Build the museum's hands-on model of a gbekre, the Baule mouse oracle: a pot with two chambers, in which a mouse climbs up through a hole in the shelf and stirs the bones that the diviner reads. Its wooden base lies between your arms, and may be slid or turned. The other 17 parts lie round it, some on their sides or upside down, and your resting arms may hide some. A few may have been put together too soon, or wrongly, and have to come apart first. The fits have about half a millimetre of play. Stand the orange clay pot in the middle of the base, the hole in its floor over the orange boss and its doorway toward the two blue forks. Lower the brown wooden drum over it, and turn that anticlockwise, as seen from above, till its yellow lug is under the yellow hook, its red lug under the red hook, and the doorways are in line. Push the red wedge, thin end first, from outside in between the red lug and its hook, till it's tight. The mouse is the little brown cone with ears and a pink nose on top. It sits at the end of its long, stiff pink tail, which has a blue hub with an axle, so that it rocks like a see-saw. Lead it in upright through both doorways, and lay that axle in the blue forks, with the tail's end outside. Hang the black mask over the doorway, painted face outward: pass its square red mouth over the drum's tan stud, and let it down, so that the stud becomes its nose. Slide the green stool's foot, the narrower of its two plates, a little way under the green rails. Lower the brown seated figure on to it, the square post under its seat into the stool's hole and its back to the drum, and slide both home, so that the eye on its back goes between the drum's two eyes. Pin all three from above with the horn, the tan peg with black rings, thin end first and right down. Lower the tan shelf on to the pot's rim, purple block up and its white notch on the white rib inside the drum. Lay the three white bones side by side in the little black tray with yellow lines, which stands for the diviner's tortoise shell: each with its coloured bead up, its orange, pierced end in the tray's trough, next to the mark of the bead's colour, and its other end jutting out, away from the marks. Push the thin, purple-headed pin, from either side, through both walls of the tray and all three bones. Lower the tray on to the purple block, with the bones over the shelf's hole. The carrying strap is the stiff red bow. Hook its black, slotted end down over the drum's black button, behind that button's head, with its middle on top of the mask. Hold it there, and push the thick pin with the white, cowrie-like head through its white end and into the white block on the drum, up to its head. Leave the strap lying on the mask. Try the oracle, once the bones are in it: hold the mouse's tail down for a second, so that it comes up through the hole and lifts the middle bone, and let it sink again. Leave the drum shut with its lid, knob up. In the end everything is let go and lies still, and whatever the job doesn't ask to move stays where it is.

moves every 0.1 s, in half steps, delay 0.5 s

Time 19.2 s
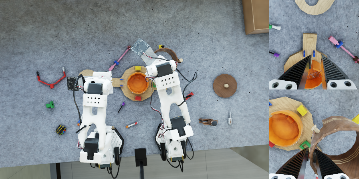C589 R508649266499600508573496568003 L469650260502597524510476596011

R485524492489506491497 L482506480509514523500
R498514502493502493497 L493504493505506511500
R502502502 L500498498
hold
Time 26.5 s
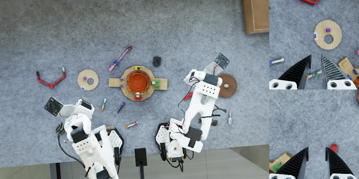C589 R544661254500600499574499432020 L455648246481586547561473575011

R502498504
hold
hold
hold
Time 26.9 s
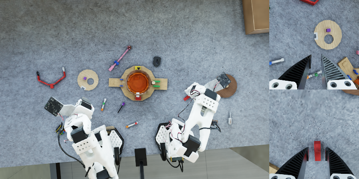C589 R545668245499600499563499422020 L455648246481586547561473575011

R500504500500498500500
R500510500500496500500
R500520498
R498530496496498502500
R501518494498500502500
R507502493502500498500
R505498495502500498479
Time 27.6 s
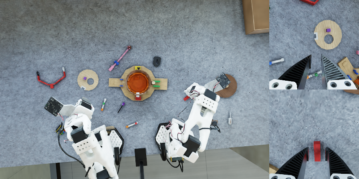C589 R545668246501600501563500423020 L455648246481586547561473575011

R500502496498502502479
R498502498498500502489
R498500500500500500492
R500500498500500500492
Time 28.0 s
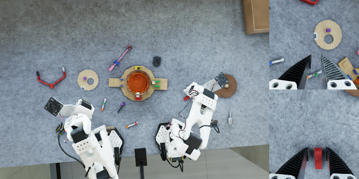C589 R545671246500600501564500423020 L455648246481586547561473575011

R500500498500500500492
R485482492498482500492
R470466484498464500492
R455464491500428500492
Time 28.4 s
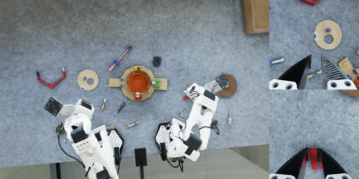C589 R546671246501600501564500423009 L455648246481586547561473575011

R446470498500400500492
R445474502500394500492
R449476504502394498492
R451478502500394498492
R452480498500394498492
R452482496500394498492
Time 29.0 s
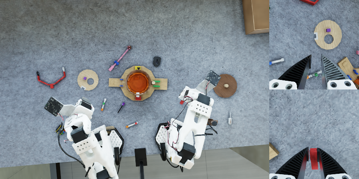C589 R538665244501600501592500461009 L455648246481586547561473575011

R454484495500394500492
R455486491500394500492
R453486488500396500492
R453488486500394500492
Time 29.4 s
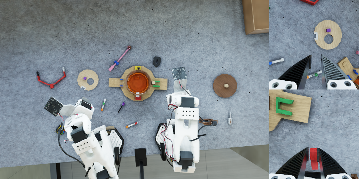C589 R529661244501600500596499529009 L455648246481586547561473575011

R455490485500394500492
R458496479496394498492
R461500475494394497492
R459502475496396498492
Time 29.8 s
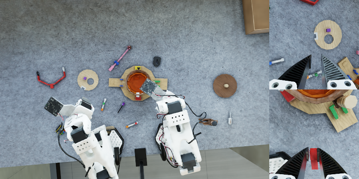C589 R518658243502600500538499592009 L455648246481586547561473575011

R454504477500396500492
R457514473498394500492
R462522467496396496492
R461542471495410495492
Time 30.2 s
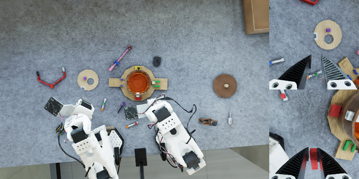C589 R509657240502600501460499592009 L455648246481586547561473575011

R458558479496422496492
R478552497496460496492
R498538514498494498492
R503518512
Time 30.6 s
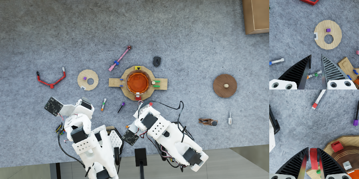C589 R500658235501600502411500546009 L455648246481586547561473575011

R500504502500500500492
hold
hold
hold
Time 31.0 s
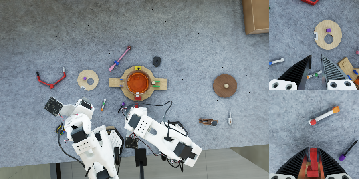C589 R493667233501600502400501504009 L455648246481586547561473575011

hold
R500500504
R497500508
R501500508498498498492
R505500511
R503502512
R498502516502502502492
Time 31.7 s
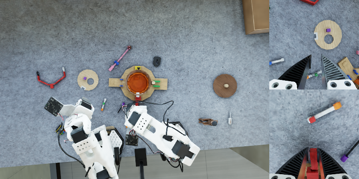C589 R493669234501600502400501505009 L455648246481586547561473575011

R498502516
R498500514
R501500506
R504500498498500498492
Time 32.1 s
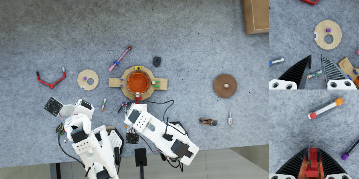C589 R493669235502600501400502503009 L455648246481586547561473575011

hold
hold
hold
hold
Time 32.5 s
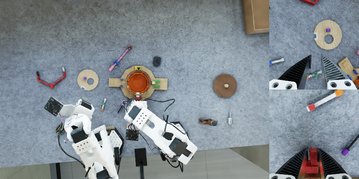C589 R493669238501600502400501504009 L455648246481586547561473575011

R500500500500500500514
R500500500500500500506
hold
hold
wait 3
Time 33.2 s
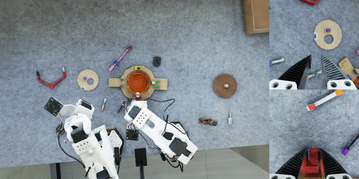C589 R493669238501600502400501504016 L455648246481586547561473575011

R504500498
R508498499
R504498486
R499500476
R499500476
R498498482
R494500497500500498485
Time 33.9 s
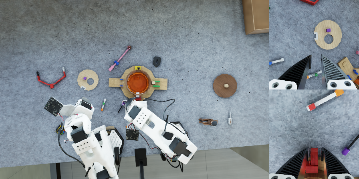C589 R494669238502600502400502503015 L455648246481586547561473575011

R491502511498500498485
R492500515500500500494
R498496514
R500496514
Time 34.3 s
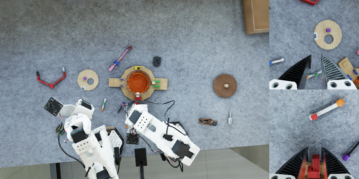C589 R493669234501600502400501504015 L455648246481586547561473575011

R500498514498502500500
R499498512
R499498508
R496490496
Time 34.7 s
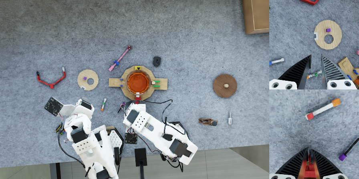C589 R492669235502600502400502503000 L455648246481586547561473575011

R494482483504504504500
R489474487505502507500
R487470492505500507500
R481464510502512504500
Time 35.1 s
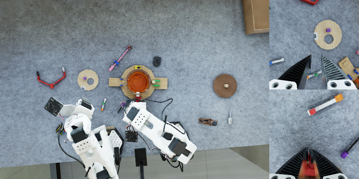C589 R493669236504600500400504502000 L455648246481586547561473575011

R477460525500522500500
R473454543500550500500
R473448557502576500500
R480454566505594507540
